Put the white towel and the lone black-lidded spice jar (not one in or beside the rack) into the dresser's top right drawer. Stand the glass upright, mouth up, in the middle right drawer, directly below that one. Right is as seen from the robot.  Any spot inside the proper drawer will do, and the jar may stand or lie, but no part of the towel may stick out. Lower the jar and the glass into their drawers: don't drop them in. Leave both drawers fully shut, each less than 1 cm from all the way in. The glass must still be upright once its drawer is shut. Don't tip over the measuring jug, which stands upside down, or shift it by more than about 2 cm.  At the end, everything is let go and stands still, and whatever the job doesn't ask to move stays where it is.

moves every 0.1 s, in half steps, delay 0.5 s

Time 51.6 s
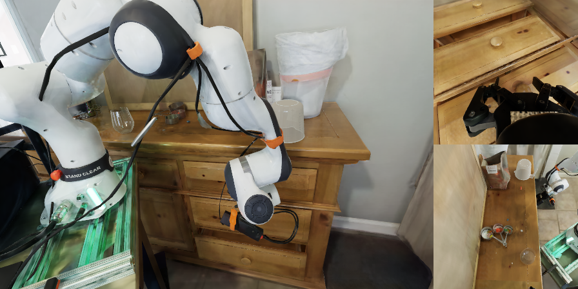C527 R515649412498558581414457528087e479500351

R495602529491490493500
R500576520493492493500
R501560510493494493500
R503540490495496494500
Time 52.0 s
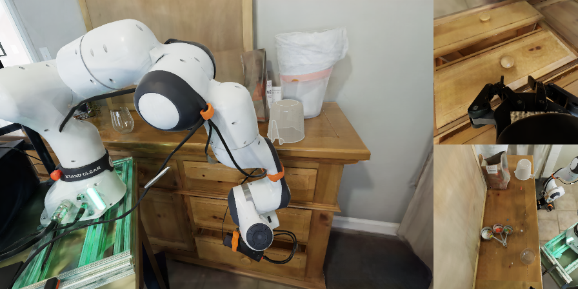C527 R514673412497560580414458528066e481521353

R500526480495496494500
R500516480498496496460e498510502
R500510480498496496460
R500508482498496496460
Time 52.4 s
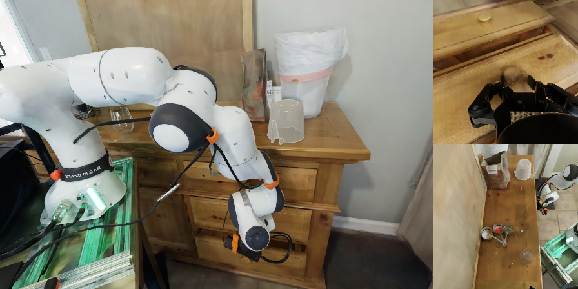C527 R513686420496561579412460527065e481534358

R500506482500496496460
R495504487500496496460
R495504487500496496460
R495504487500496496460
